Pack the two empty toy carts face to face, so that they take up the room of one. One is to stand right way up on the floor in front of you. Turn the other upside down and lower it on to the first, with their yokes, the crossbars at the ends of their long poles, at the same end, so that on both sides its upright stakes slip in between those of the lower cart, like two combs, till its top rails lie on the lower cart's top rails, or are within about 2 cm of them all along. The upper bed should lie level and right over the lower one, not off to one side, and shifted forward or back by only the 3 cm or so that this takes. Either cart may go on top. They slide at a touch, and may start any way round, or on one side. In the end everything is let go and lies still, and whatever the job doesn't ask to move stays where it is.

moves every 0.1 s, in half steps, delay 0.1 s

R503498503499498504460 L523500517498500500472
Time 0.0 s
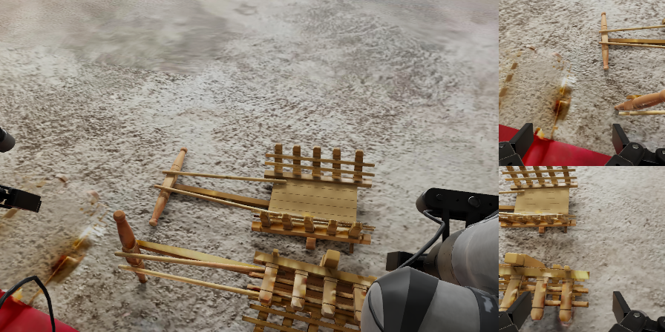C546 R573649340509588547598500481088e528602195 L395648376508587548598502480088e384603225

R507494504499496511460 L546498534496500501472
R510490508496494516460 L570498550494500501474
R511488512495490520470 L590494564494498500483
R510484516493488522480 L600492572491498498493
R506484517494488518489 L581494562493498498500
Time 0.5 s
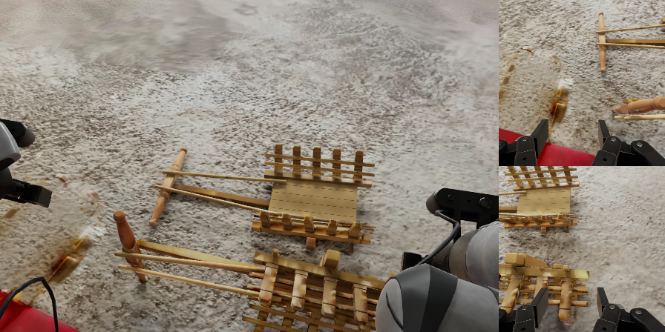C546 R574649340505588547598505482053e530601196 L402649380506588547598504480060e385598230

R506482517492488518500 L583492560491498498500
R506482517493488520500 L587492559491498498500
R508480516493486522500 L599490558493498496500
R508482516494488518500 L584490549495498495500
R508482516493488520500 L590492548495498495500
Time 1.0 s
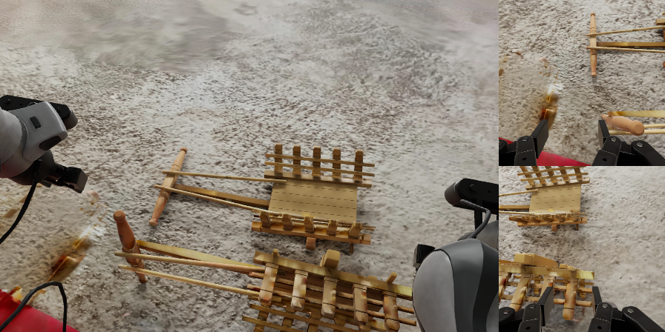C546 R576647341494589546598514486046e536597199 L415649388504590543598505480060e387587242

R509482518493488520500 L594492547493496496500
R509480518493486522500 L605490548493496498500
R509482518494488518500 L590490539493498498500
R511482518494488518500 L594492536493498498500
R511480518493488520500 L597492532491498496500
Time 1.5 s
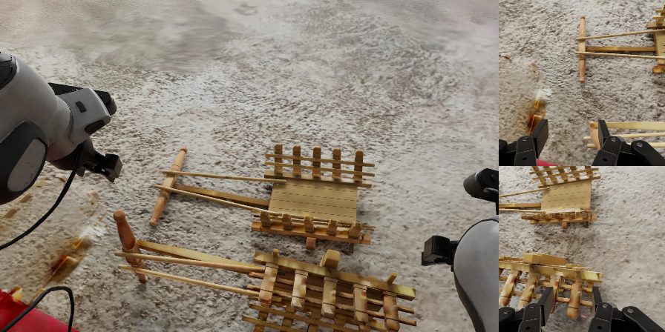C546 R577646343484589543597523490046e541593203 L428648394504591541598505480060e390581252

R511478518493486522500 L606492529491496496500
R510480516494488518500 L588492521491496496500
R513480517494488518500 L593492516489496499500
R511480518495488520500 L594492512487496499500
R513478517495488522500 L603490509487496499500
